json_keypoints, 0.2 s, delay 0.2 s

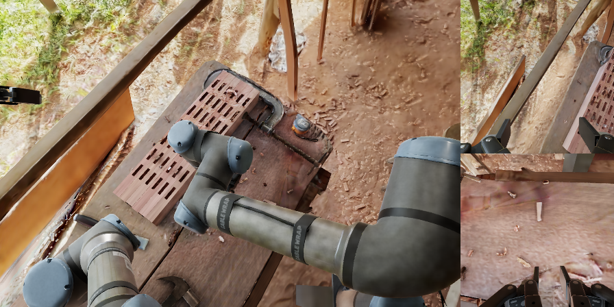R 311 -5 71, -9 -40 -91, -93 35 -6, 31. L 371 467 413, 45 -1 -89, 2 -100 2, 88. Camera 41 0 1004, 37 1 -93, 7 -100 2
{"right": {"points": [321.7, 43.1, 180.2, 334.1, -13.9, 72.3, 286.9, 4.0, 69.3]}, "left": {"points": [316.2, 468.3, 520.4, 371.7, 413.5, 414.5, 369.4, 521.0, 412.3]}}

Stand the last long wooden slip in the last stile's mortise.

{"right": {"points": [313.8, -31.2, 113.1, 311.0, -120.3, 28.8, 262.5, -104.4, 29.1]}}
